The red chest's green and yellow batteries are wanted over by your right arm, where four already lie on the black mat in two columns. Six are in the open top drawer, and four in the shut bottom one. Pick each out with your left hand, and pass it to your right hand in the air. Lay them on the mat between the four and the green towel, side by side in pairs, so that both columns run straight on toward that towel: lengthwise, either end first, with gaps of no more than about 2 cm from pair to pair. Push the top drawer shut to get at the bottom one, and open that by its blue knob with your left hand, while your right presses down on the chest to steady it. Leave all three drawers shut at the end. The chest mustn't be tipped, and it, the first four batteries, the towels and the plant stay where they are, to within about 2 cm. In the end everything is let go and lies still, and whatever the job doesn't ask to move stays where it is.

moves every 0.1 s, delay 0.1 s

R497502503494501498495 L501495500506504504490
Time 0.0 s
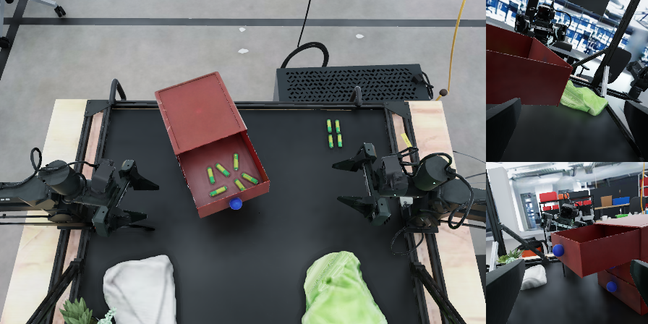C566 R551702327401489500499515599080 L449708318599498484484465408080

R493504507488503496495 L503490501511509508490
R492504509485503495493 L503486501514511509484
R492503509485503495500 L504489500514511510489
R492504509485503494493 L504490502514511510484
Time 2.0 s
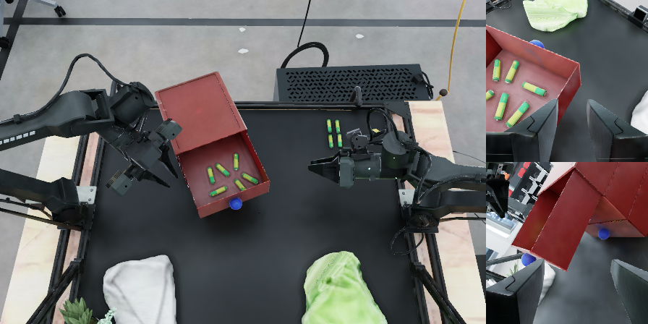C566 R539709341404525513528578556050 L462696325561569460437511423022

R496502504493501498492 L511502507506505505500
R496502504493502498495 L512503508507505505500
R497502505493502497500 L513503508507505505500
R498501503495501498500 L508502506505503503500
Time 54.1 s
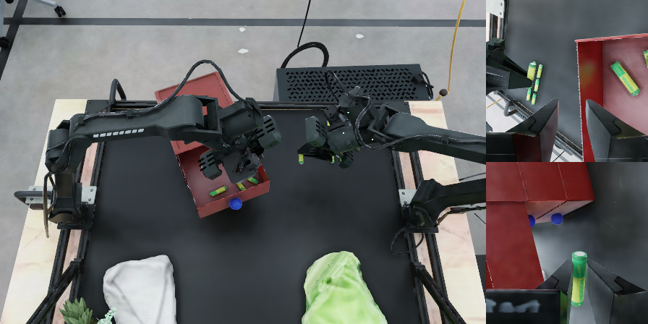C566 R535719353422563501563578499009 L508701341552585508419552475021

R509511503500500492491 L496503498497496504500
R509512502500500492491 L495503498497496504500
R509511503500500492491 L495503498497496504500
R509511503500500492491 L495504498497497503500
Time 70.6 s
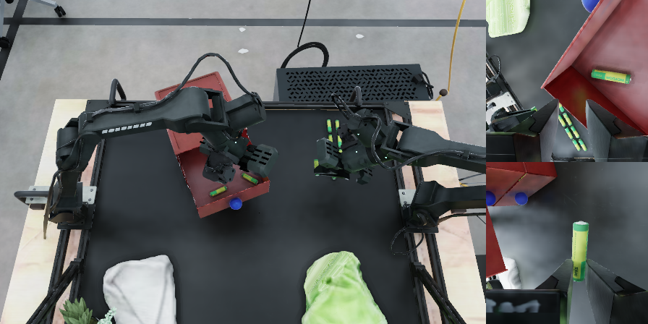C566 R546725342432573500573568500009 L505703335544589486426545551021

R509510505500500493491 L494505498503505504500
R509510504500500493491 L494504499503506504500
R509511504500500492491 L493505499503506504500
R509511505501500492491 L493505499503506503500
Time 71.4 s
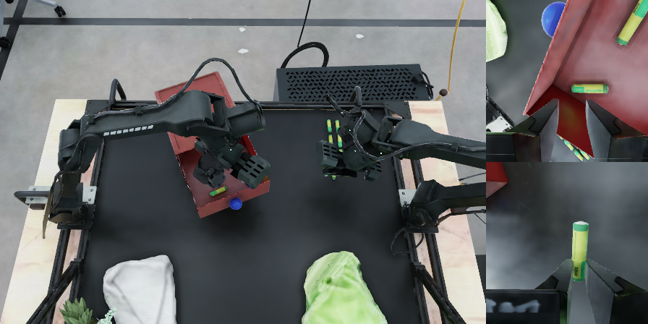C566 R554733346449586500586551500009 L500706334534593488432533565021

R509510505500500492491 L494504499503505503500
R509509505500500493491 L493505498503505504500
R509510504500500492491 L493506498503506504500
R509511504500500492491 L493505498503506504500
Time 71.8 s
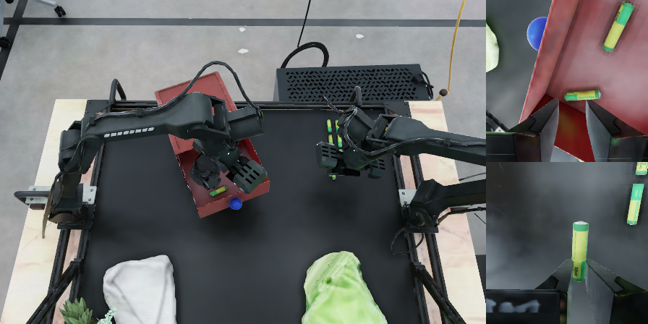C566 R558738348460592500592540500009 L497707333528596490436526572021

R509510505501501493491 L494505499504506503500
R509510505501500493491 L494504499503505503500
R510510505500500492491 L493504499503505504500
R510511504500500492491 L493504498503506504500
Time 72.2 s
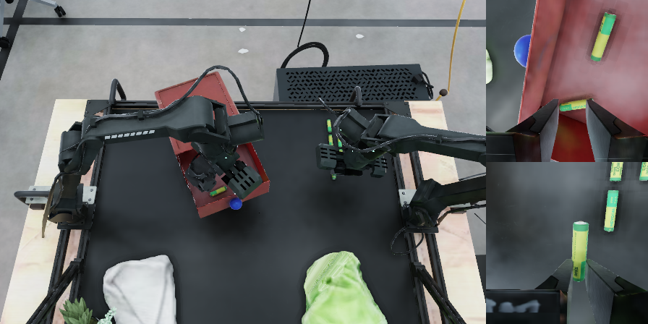C566 R562742349470595500595530500009 L494709332523597491441521578021

R509510505500500492491 L493505499503506504500
R509510505500500492491 L494505499503505504500
R509510504500500492491 L493505499504505504500
R509510505500500492491 L493506499504506504500
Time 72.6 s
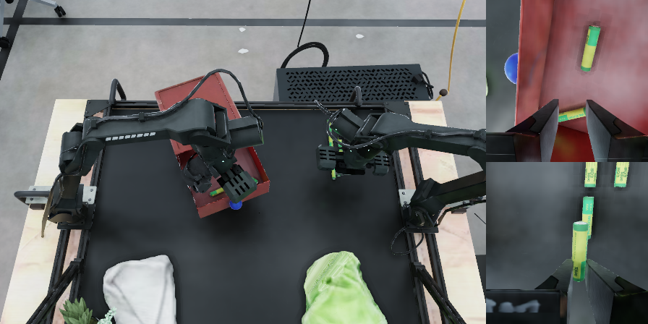C566 R565746351480598500598520500009 L492710332518598494446516582021

R509510505500500493491 L493505499503506504500
R508509505500500493491 L493504499503505503500
R507508504500500494491 L494504499503504503500
R505506503501500495491 L496503499502503502500
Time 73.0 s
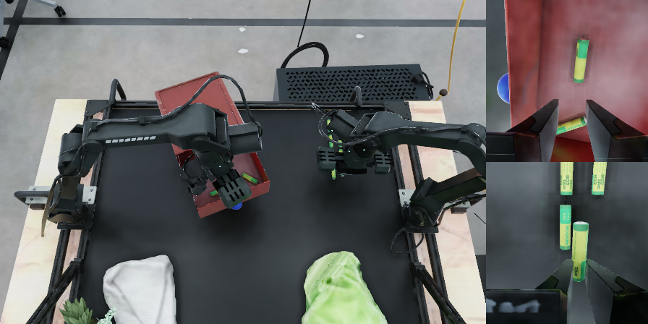C566 R569749353490599500599510500009 L490711331514599497451510587021

R503507502500500497491 L497502500501502502500
R502508501 L498502500
R502508501500500499491 L499502500
R501507501500500498491 L499502500501501501500
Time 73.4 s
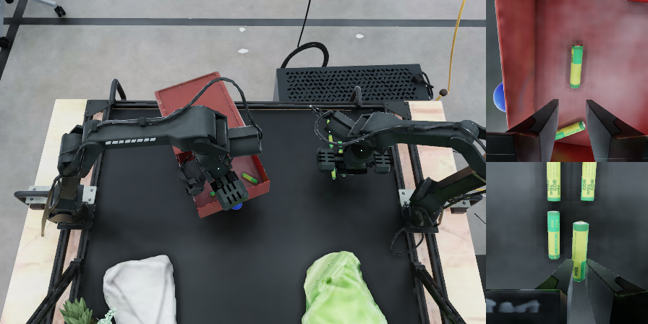C566 R570752353494600500600506500009 L488711331512599498454508588021

R501506501 L499502500
R501506500
R501506500500500499491 L499501500
R501505501 L499501500501501500500
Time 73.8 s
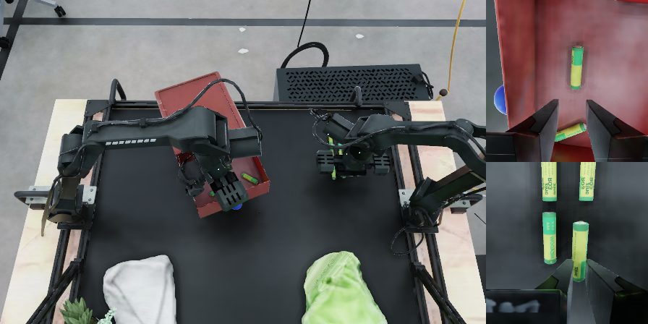C566 R571755353496600500600504500009 L488712331511599498454507589021

R500505501500500498491
R500505501 L499501500
R501504500 L499501500500501501500
R501504501500500499491 L499501500
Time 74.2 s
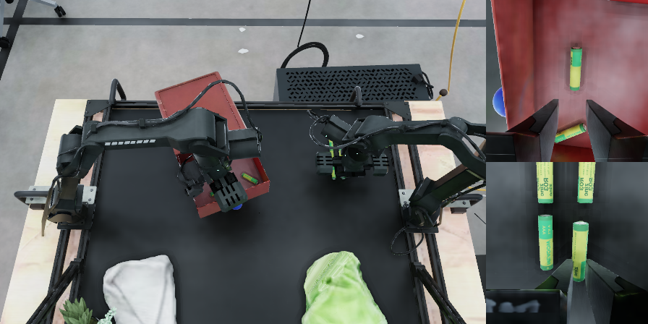C566 R571757354498600500600502500009 L488712331511599499456506589021

R500505501 L499501500
R500505501
R501505501501500499491 L499501501501501501500
R501505501
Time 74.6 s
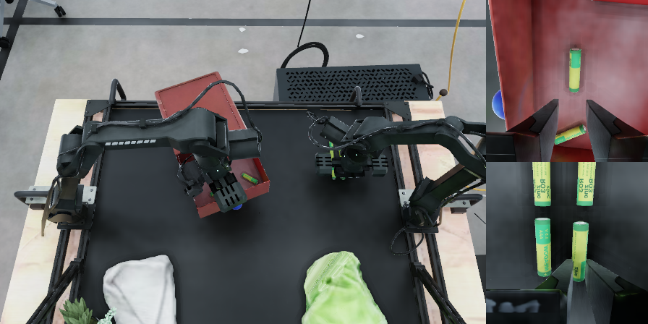C566 R571759354499600500600501500009 L488712331511599499456506590021

R500503500
hold
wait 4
R501501500499500499514 L500506500500500502500
R501502500499500499510 L500512499500499503500
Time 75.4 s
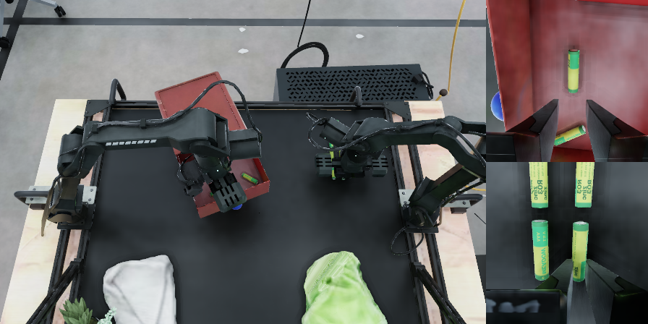C566 R572759354500600501600500500010 L488712331510600499457505590021

R500496500500500500507 L500515500500499503500
R500489499 L500515500
R500485500 L500515500500500502500
R499485500 L500514500
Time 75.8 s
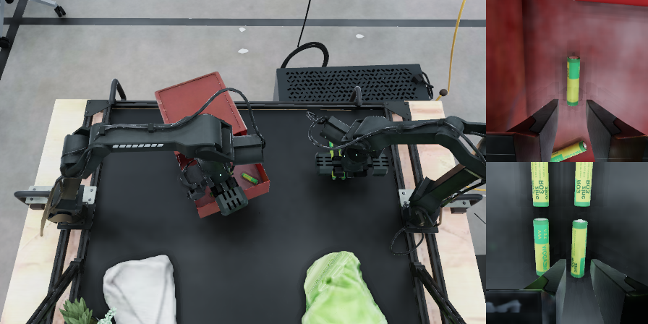C566 R572757354500600500600500500019 L487718331506600499456503590021

R496486499500500502500 L500510500
R495487498500500504500 L500508500
R493487497500500507500 L500505500
R492488496500500508500 L500503500
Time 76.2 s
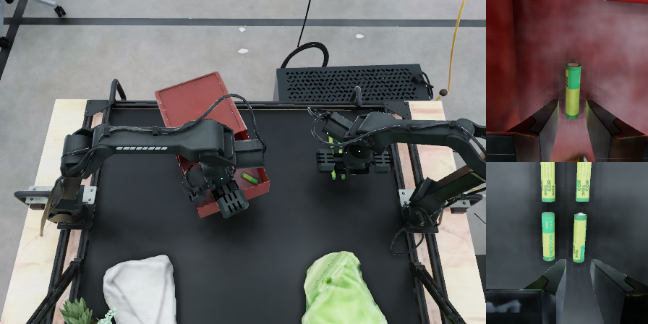C566 R571752353497600501600503500019 L487722331505600499456503590021

R491488496500500508500 L500501500500500501480
R491489495500500508500 L499501500500500501480
R490489496500500508500 L499501500500500501491
R491489496500500508500 L499500499500500500492
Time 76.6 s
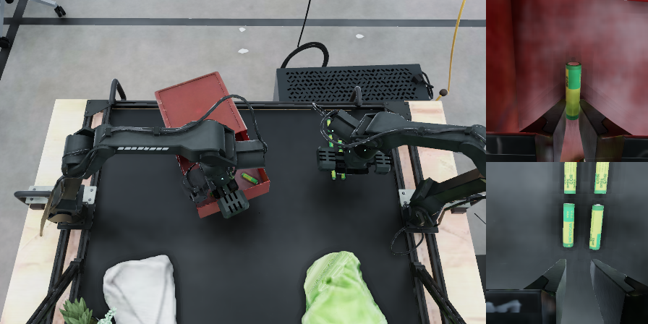C566 R567747352486599501599514500019 L488723331505600499456503590009

R491489496500500508500 L500500500500500500492
R491489495500500509500 L500494500500500499492
R491488495500500509500 L500488500
R491488495500500508500 L500485500500500497492
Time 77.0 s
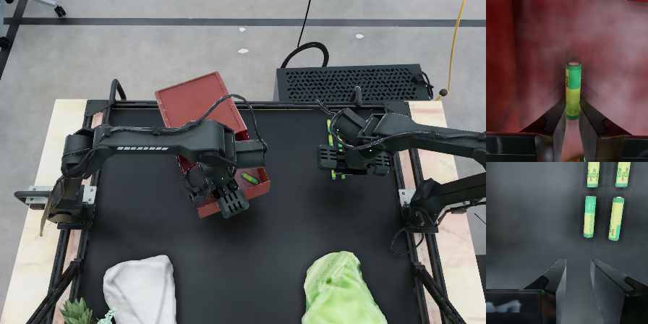C566 R564743350473596501596527500019 L488721331506600500456503590009

R491488496500499508500 L500485500
R491489496500499508500 L502486500500500497492
R490489495499500508500 L503485501
R490488495500500508500 L504486502500500497492
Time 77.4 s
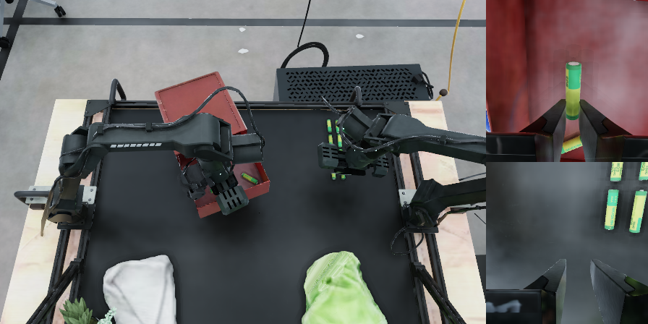C566 R560739349464593501593536500019 L488716331509600500456504590009

R491489495500500508500 L505486502500500497492
R492489496500500508500 L506488502498495495492
R491489496500500508500 L508488502495491493492
R491488496500500509500 L510489502493488492492
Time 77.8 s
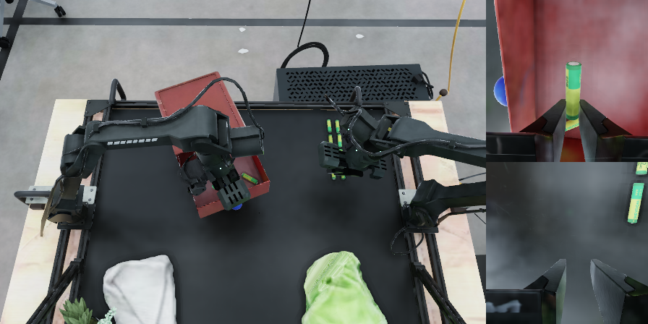C566 R557734347453588501588547500019 L491710332516599498452510587009

R491488496500500509500 L512490502493487492492
R491488495500500508500 L512492502494487493492
R491488495500500508500 L513492503494487492492
R491488495500500508500 L513493504494488492492
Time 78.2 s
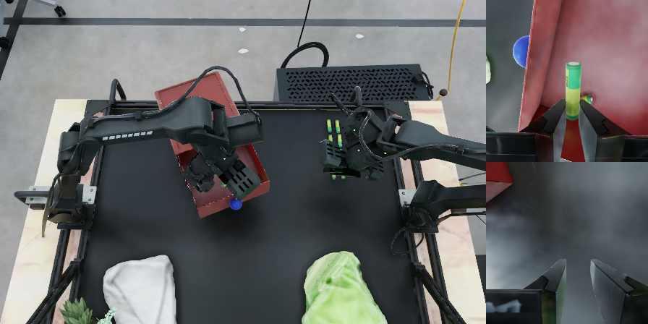C566 R553730345444583501583556500019 L496707333527596494438522576009

R491488496500500508500 L513494504494489493492
R492489496500500508500 L514495503494489494492
R492489495499499508500 L514495503494489493492
R491489495500499508500 L514495503494489493492
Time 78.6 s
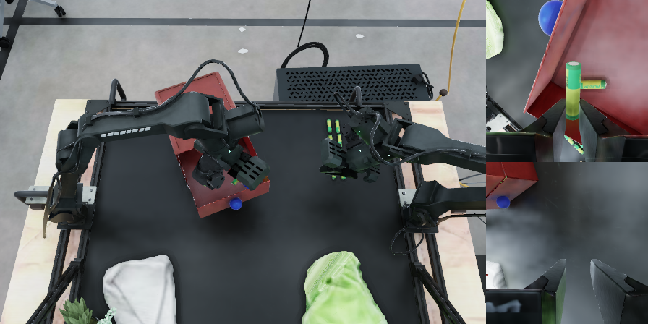C566 R550725343435576501576565500019 L502705334537592492430534563009

R491488495500500509500 L513495503494489493492
R491488495500500509500 L514494504494488493492
R492488496500500508500 L514495504494489493492
R492488496500500508500 L514495504495489493492
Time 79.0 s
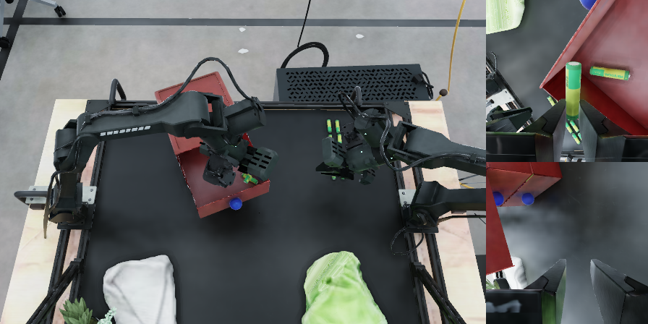C566 R546721342427569501569573500019 L507703336546588491425544550009

R492488495500500508500 L513496503494489494492
R491488495500500508500 L513495504494488494492
R491488495500500508500 L513494504494489493492
R491488496500500509500 L511496503495491494492
